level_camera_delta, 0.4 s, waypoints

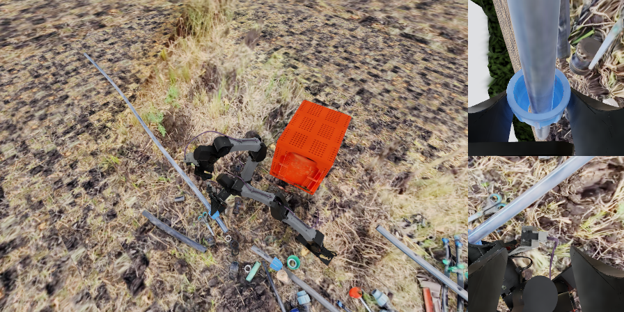R -167 1020 631, -58 81 -4, -9 -2 100, 68. L -116 1190 470, -70 34 -62, 27 94 20, 52. Camera 1324, 0 81 59, 100 0 0

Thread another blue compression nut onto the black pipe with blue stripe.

R500500500500500500501 L500502500500500500466
